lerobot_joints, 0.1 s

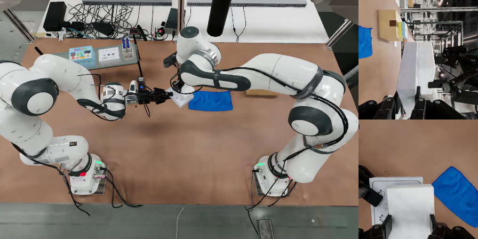R joints 62 12 -8 -100 3 113 11, 355 -13 303, -2 1 -100, 67 -74 -2, 59. L joints 8 7 -43 -150 -126 110 74, 331 55 264, 9 -100 0, 0 0 100, 25. Camera -204 25 1159, 40 -2 -91, 1 -100 2
{"right_j1.pos": 61.7, "right_j2.pos": 12.3, "right_j3.pos": -7.6, "right_j4.pos": -99.7, "right_j5.pos": 2.8, "right_j6.pos": 112.8, "right_j7.pos": 11.4, "right_grip.pos": 66, "left_j1.pos": 7.7, "left_j2.pos": 7.0, "left_j3.pos": -43.3, "left_j4.pos": -150.2, "left_j5.pos": -125.9, "left_j6.pos": 109.6, "left_j7.pos": 74.2, "left_grip.pos": 28}

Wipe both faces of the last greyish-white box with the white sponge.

{"right_j1.pos": 62.7, "right_j2.pos": 6.8, "right_j3.pos": -7.4, "right_j4.pos": -107.2, "right_j5.pos": 0.6, "right_j6.pos": 114.7, "right_j7.pos": 14.0, "right_grip.pos": 22, "left_j1.pos": 7.8, "left_j2.pos": 6.9, "left_j3.pos": -43.2, "left_j4.pos": -150.3, "left_j5.pos": -125.9, "left_j6.pos": 109.4, "left_j7.pos": 74.1, "left_grip.pos": 0}
